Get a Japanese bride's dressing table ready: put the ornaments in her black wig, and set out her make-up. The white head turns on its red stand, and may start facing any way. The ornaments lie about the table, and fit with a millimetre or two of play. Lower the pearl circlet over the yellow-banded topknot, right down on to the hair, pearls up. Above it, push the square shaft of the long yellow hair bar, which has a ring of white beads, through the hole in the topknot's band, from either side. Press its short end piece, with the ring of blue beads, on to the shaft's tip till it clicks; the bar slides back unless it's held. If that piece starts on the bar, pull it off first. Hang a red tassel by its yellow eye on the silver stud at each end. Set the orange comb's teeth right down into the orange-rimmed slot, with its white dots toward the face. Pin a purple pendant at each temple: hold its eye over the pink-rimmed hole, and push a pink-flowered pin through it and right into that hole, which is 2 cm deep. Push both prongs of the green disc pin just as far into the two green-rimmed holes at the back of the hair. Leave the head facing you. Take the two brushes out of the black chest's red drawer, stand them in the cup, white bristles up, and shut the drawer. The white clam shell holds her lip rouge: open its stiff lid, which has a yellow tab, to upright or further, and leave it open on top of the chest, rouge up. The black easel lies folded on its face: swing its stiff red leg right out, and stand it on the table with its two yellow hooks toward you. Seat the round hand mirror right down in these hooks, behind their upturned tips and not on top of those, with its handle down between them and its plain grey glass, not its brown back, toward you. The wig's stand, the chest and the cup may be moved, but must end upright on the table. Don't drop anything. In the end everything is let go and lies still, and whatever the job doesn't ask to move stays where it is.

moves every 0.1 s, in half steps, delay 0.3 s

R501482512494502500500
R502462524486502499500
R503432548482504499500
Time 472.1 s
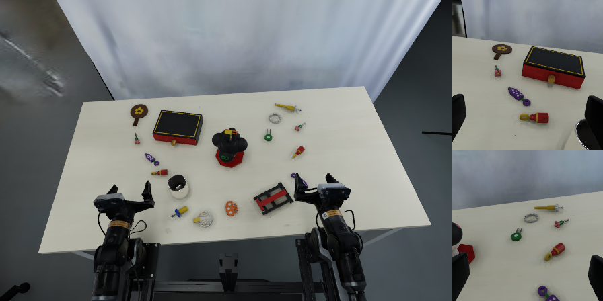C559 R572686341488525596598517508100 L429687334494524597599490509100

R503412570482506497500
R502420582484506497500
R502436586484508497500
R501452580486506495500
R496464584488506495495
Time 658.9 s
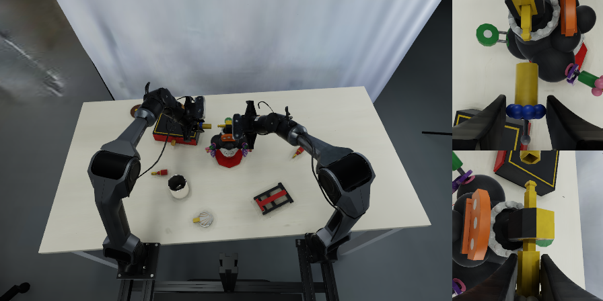C559 R514689393452572551500442582018 L481690393550584521502524403032

L520500501
L522500503
L518500505
L511498509
L507496511
L505496510
L505496510
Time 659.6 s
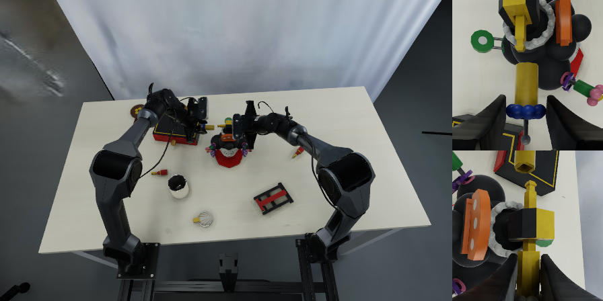C559 R514689393452572551500442582018 L484690392550584520502522402032

L505498508
L503498508
L502498506
L500498504
hold
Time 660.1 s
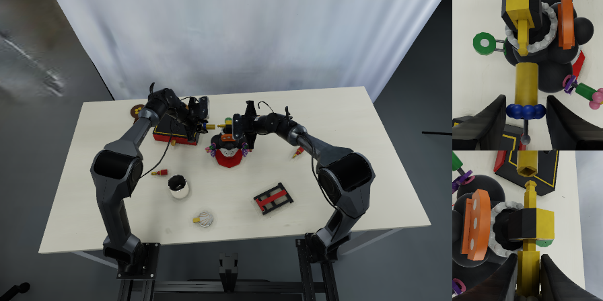C559 R514689393452572551500442582018 L485690392550584521502523403032

hold
hold
L504500500
L510500503
L508500501
L504502500
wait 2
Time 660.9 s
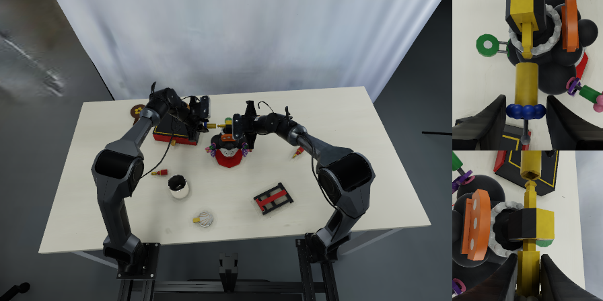C559 R514689393452572551500442582018 L485690393550584521502524403032

hold
L506502500
L512502501
L512500499
L512498499
L514498499
L512498501
L508500501
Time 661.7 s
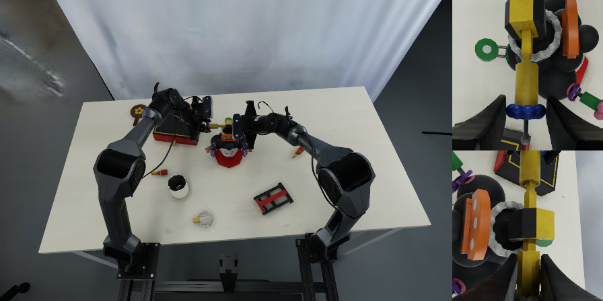C559 R514689393452572551500442582018 L487690393550584521502523403032

hold
hold
hold
R498500500 L504498500
R496500500 L506498500
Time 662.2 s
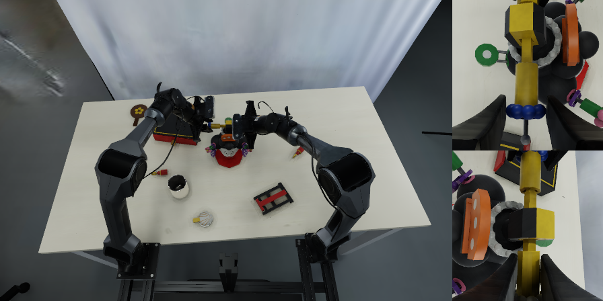C559 R514689393452572551500442582018 L489690393550584521502524403032

R496500500 L510500499
R496500500 L512500499
R496502502 L514500499
R494500502 L516500499
R492500499 L520500497
R490500499 L522498498
R488500499 L522498498
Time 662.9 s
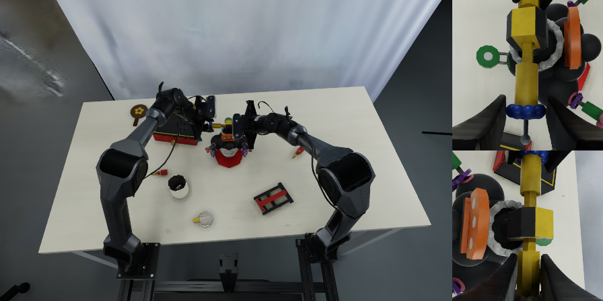C559 R514689394452572551500442582018 L490690394549584522502524403032

R490500499 L518498497
R492500499 L510498499500500498490
R494500500 L506498498
R498500500 L500498498
R502500500 L496498498
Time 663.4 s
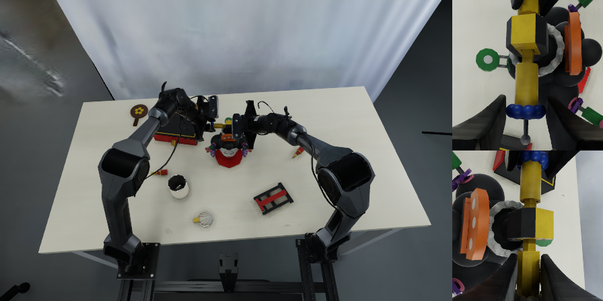C559 R514689394453572551500442582018 L491690394548585522502524403032

hold
hold
hold
hold
hold
hold
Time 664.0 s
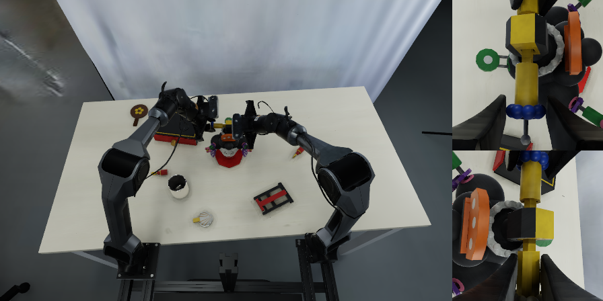C559 R514689394452572551500442581018 L491690394549585522502524403032

hold
hold
hold
R500502498498500500506 L502500498500500500506
L504500498
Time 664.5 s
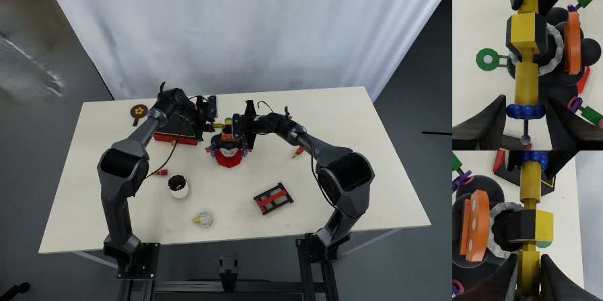C559 R513689394452571551500442581018 L491690394549584522502524403032

R500500498500500500514 L504500498500500502514
R500500500500500500506 L504502498500502502506
R502498496500500500508 L498494498500502502509
R506494494500500500505 L490488497500500502505
R519484483500500498506 L480478495498498500506
R530478474500498496500 L473466490496496500500
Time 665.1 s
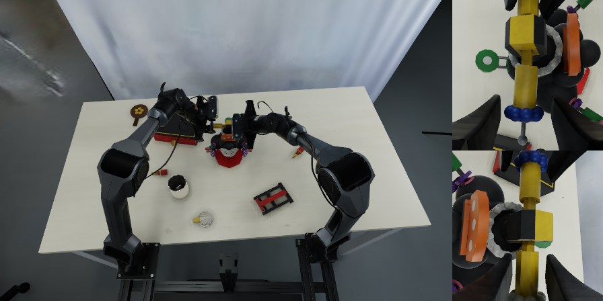C559 R513689394452571551500442581027 L491690393550584522502524403041

R555482464503496486500 L467472488490486499500
R573490461505494478500 L467482490484478497500
R562500470503496478500 L474490492486480499500
R566518476502494472506 L474504494484476499500
R575532481500492466506 L472514492480472497500
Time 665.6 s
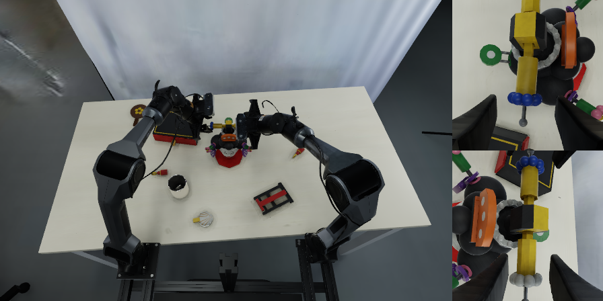C559 R519683389453571552496440580033 L488685393550584523509521403047

R567534485500494470500 L474514494482474497500
R569546493498492468500 L472514496482472497500
R568554499496490464500 L472514496480470497500
R562552502494490468500 L476510498482472497500
R564558500492490465500 L474512498482470497500
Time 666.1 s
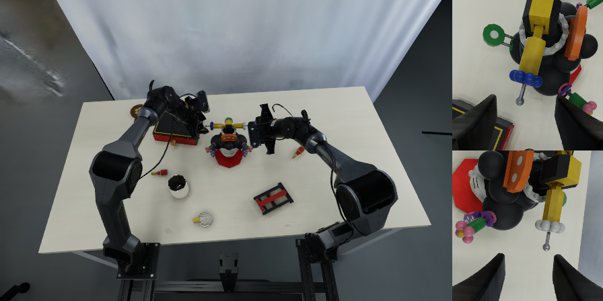C559 R531686385464578551483441579039 L483687392548585522526510404047

R570566499488490463500 L472514496480468497500
R564560498488492467500 L476514496484472497500
R570562497488490465500 L474512496484470497500
R577562495486488463500 L474512496482468495500
R567556494488490467500 L476510498484472495500
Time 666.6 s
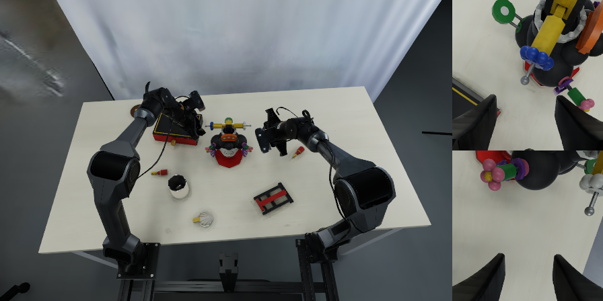C559 R541694386476585547467447578039 L479690391546586521544499410047

R571556491486488465500 L474512498484470495500
R577558489484488463500 L474512498484468495500
R571550489484490467500 L480510499486472497500
R575550487482488467500 L478510499484470495500
R581550485482486465500 L476510496482466495500
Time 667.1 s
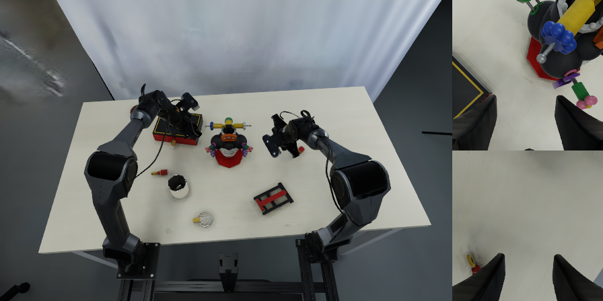C559 R554702386492591541453460578039 L475693390544587520560488421047

R571544487484488469500 L476510496484470497500
R571546495482486469507 L478510497484470495500
R566546500482486469507 L478510497486470495500
R562542506484486471500 L478510497486472497500
R549532517488488475500 L478508497486472497500
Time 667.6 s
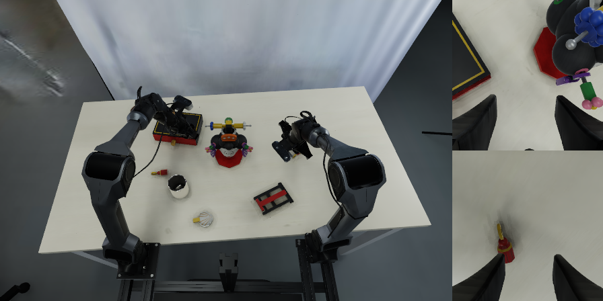C559 R567710385508594533441477577041 L471696390543588520575478437047

R539526521489490479500 L480506497488474497500
R531524520491490483500 L482506495488478497500
R527520516493492485500 L484506497490482497500
R523518514493492487500 L488504497494484498500
R520512507495494492500 L486506495492482497500
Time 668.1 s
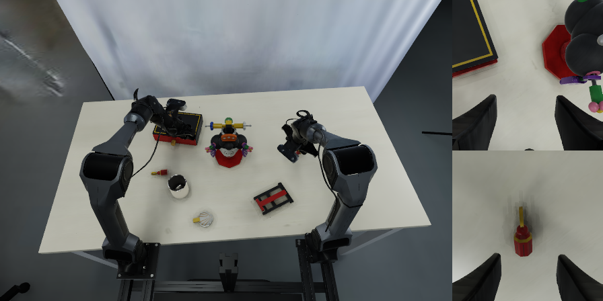C559 R575717388519594527433493574046 L467698389541589519584471455047

R516508501496496494500 L486506497490480497500
R514506499496498496500 L484506497488478497500
R512506499 L482506497488478497500
R510506499 L486506495492484497500
R510506499 L492502497496492500500
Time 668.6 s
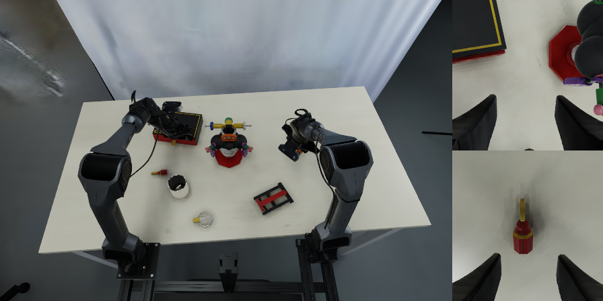C559 R577719390522594526430497572046 L465700388540589519589467467047

R508504499 L496498500
R506502498 L498496500
L498496500
L498496502
hold
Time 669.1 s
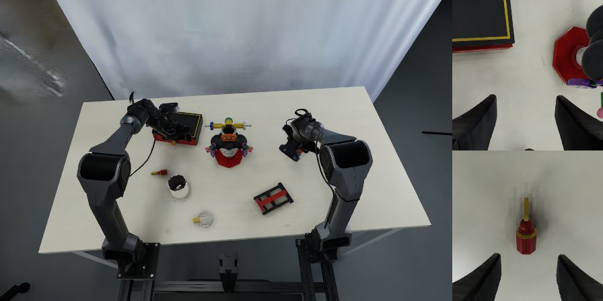C559 R578719390523594525430498571046 L463701387540590518590465475047

hold
hold
L488506497492486497500
L478512493486470497500
L473518488480460495500
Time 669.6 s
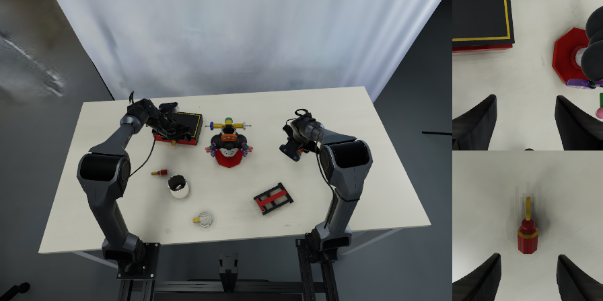C559 R578719390523594525430499571046 L463700387540590519591465476047

L471522486476456494500
L471524486476456494500
L471522484478456495500
L471524484478456495500
L473522484478456495500
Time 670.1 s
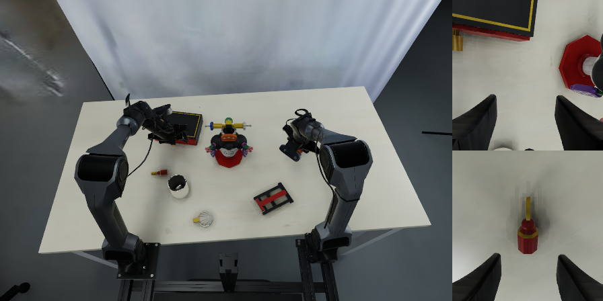C559 R578719390523594525430499571046 L459703386538591517592461504047

L473522484478456495500
L475520482478456493500
L475520482478456493500
L475520482478456495500
L477520482478454495500
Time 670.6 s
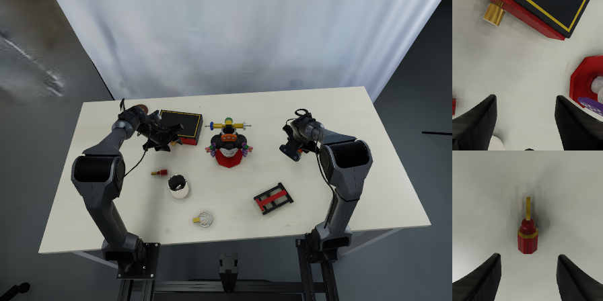C559 R578719390523594525430499571046 L454706383536592515585461535047

L477520480478454493500
L477522478478454495500
L477520478478454495500
L479520479478454495500
L479520479478456495500
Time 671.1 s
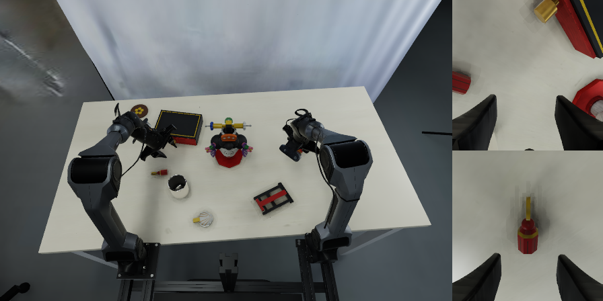C559 R578719390523594525430499571046 L448710379535593512566467567047

L479520479480456495500
L480520477480454495500
L480520477478454495500
L482518477478454493500
L484518475478454493500
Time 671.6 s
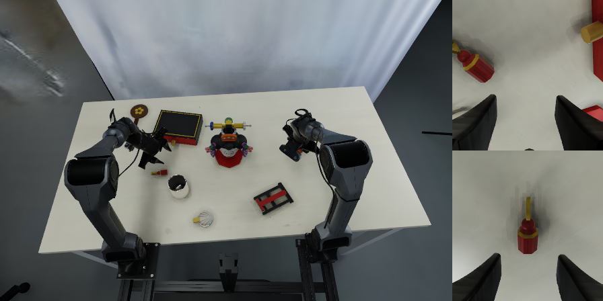C559 R578719390523594525430499571046 L444714375534594510543475587047

L484518475480456495500
L489514481484468497500
L491512485488474497500
L493510485488476497500
L491512483488476497500
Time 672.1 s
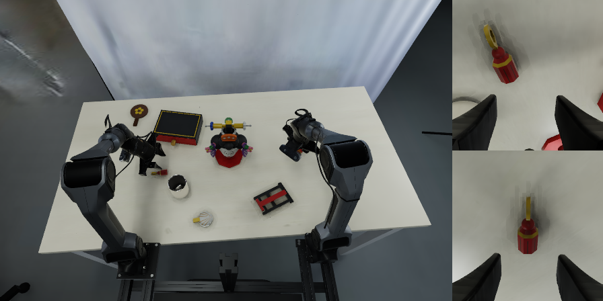C559 R578719390523594525430499571046 L440717370534594508513487598047

L493510485488478497500
L493512483488478497500
L493512483488478497500
L495510484490482497500
L497508490494488498500
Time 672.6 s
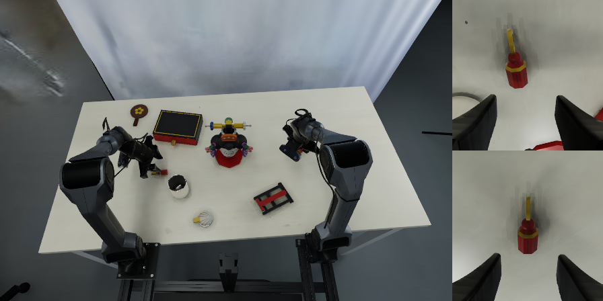C559 R578719390523594525430499571046 L438718368533594506497494600047

L500504494496494498500
L500504494
L502504494
L502504496
L502504496
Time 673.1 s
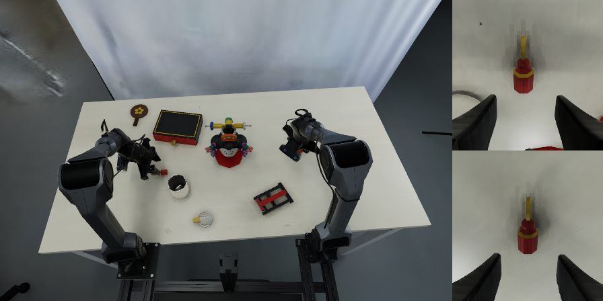C559 R578719390523594525430499571046 L437719367533594506488498599047

hold
hold
hold
hold
R506514504 L506514500
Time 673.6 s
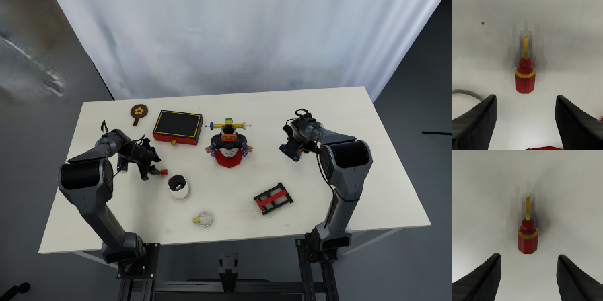C559 R578719390524594525430499571046 L437719367534594506487499599047

R509528509 L512530501
R513542513 L516544501500502500495
R513548517 L520556501500504500495
R511546519504500500495 L522552501
R509544517502500500495 L520548501
R505534512 L516538501
R503526510 L514530499
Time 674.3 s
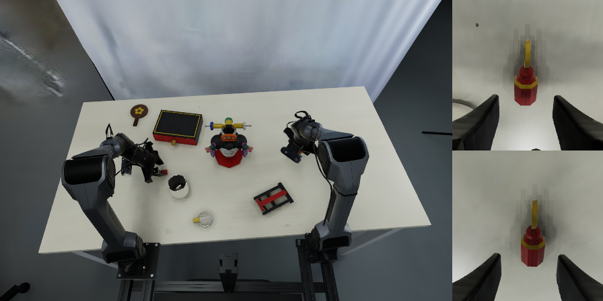C559 R581727392525594523430501571044 L439727367534594506485499599043

R499514510 L510520499
R499504510 L506512498
R497502508 L504508498
R498502506 L504506496
R498502506504500502491 L504506496498504500489
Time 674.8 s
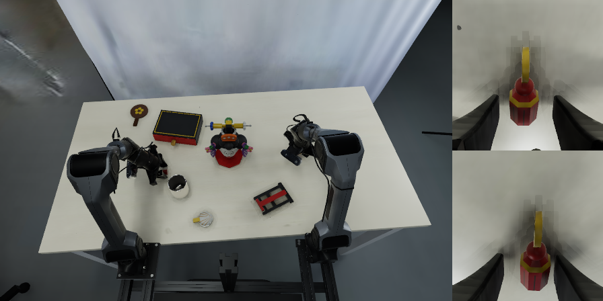C559 R582732392525594522429502571041 L441731368534594507485498599043

R498502506504500502491 L504506496498504500489
R498502504 L504504498498502500495
L502502498
hold
hold
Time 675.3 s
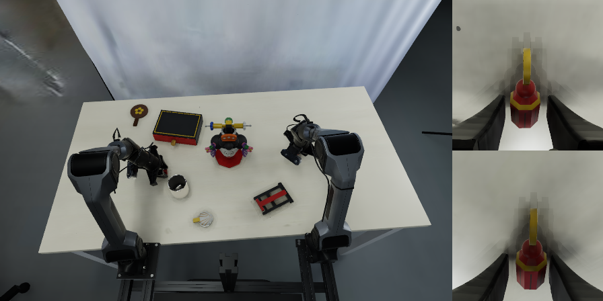C559 R582732393525594524429501571033 L441732367534594506486499599033

R500500498500500500477 L502500500500502500477
R500500498500500500477 L502502500500502500477
R500500498500500500489 L500502500500502500489
R500500498500500500489 L500500500500500500489
R500500498500500500489 L500500500500500500489
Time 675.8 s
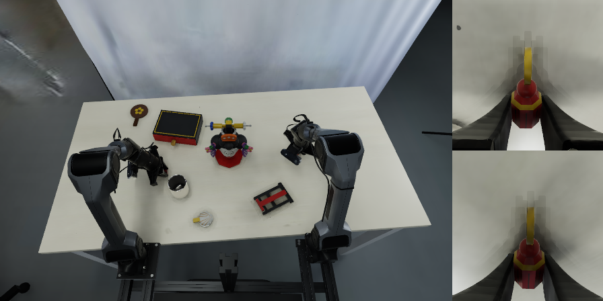C559 R582732394524594524429500571022 L441732367534594506486499599021

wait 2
R500484496 L500484500
R500466496 L498466500
R500450498 L498450500
R500440498 L498436502
R502454502 L498452504
R502470506 L498470504
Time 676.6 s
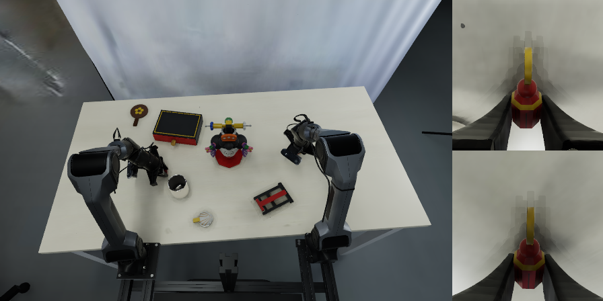C559 R582730393524594525429499571021 L441731367534594505487500599021

R499482508 L496482502
R499484508 L496484504
R499484508 L496484504
R499484508 L496484504
R500488506 L498488504
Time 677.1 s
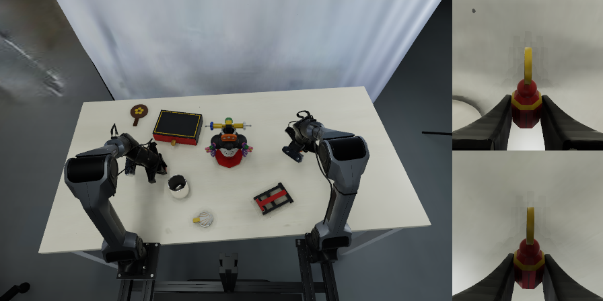C559 R582726392524594524429500571021 L442726367534594505487500599022

R500492504 L498492502
hold
hold
hold
hold
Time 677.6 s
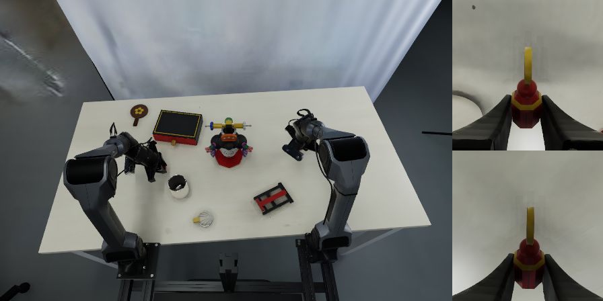C559 R582724393524594525430499571021 L442724367534594505487499599022

R494496502502508502490 L506498504504508504490
R486492501506518506490 L512494507505518508490
R476488502511530511490 L517488511511530513490
R468486502513538515490 L521484513513538515490
R464484504515542517490 L525482516515542515490
R462484503515542519490 L525482516517544515490
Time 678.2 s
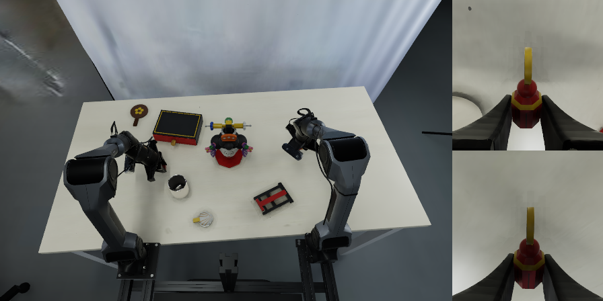C559 R582723394524594525436496576021 L442723368531595506494496600022

R462484501515544519490 L527480516517546517490
R462482501515544519490 L527480516517546517490
R462482499515544519490 L527478518517546517490
R462482499515544519490 L527476518517544517490
R462484499515544521490 L529474518517544517490
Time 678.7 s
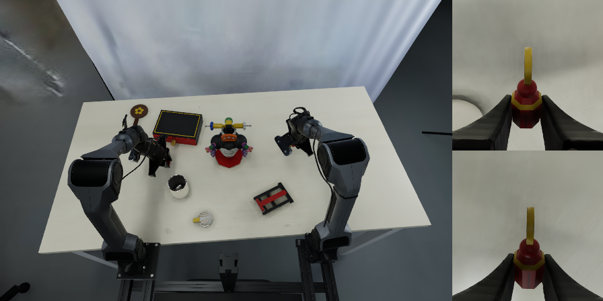C559 R576719394522594527459483590021 L447719371524597508520487597022

R462484499515544521490 L531474518519544517490
R462482499515544521490 L533472518519546519490
R462482499514544523490 L535472518519546519490
R462482499512544523490 L535472520519544519490
R462482499512544523490 L537474521517544517490
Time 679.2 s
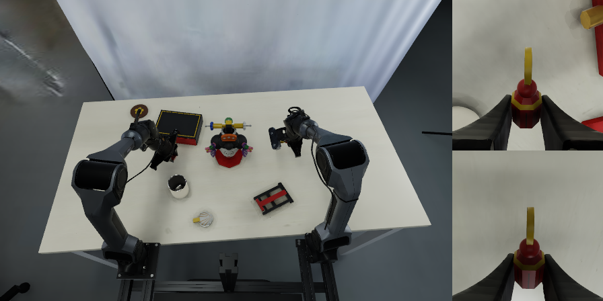C559 R569716394519593531495470595021 L453713375514598514552481583022

R462482497512544523490 L539478521517544519490
R462482495512542523490 L541480521517546519490
R460482495512542525490 L541482521517546519490
R460482495510542525490 L543482521515544519490
R462482495510544525490 L545482519515544521490
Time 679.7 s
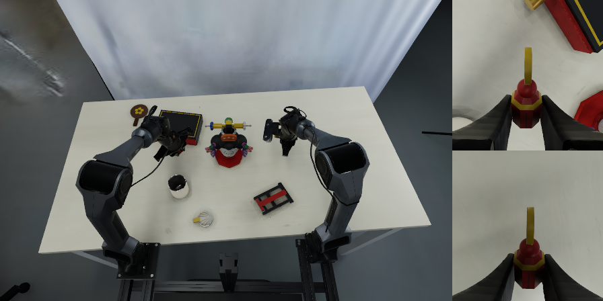C559 R563712393516593533529464589021 L460708379507597521577481561022

R462482495510544525490 L547484519515544521490
R462482495510544525490 L549486517517544521490
R462482493510542525490 L551486517517544521490
R462482493508542527490 L553484516517544521490
R462482493508542527490 L555480518517544521490
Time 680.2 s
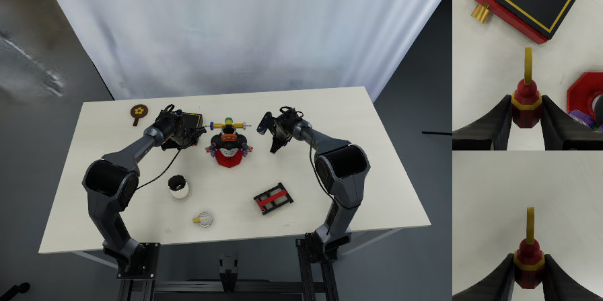C559 R557709392513593535556464575021 L468703383503595530592486537022

R460482491508542527490 L551482515515538519490
R462482491508544527490 L545486511513532517490
R462480491508544527490 L528496506507522511490
R462480491506542526490 L516504503504512506490
R463480489506542526490 L508508503502506504490
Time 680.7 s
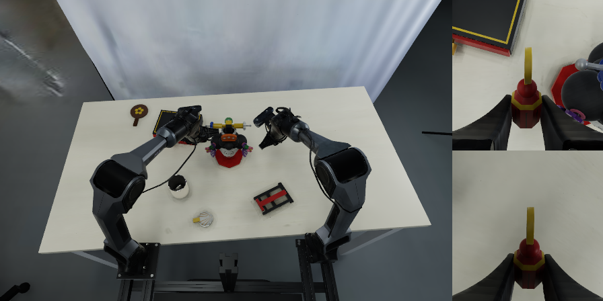C559 R551705391508593537581472552021 L478698386500591541599496509022

R465482490506540526490 L508508503
R472488492505528520490 L508508503
R476490494503524516490 L508510503
R478490495503522514490 L508508503
R476490492503522514490 L506504502
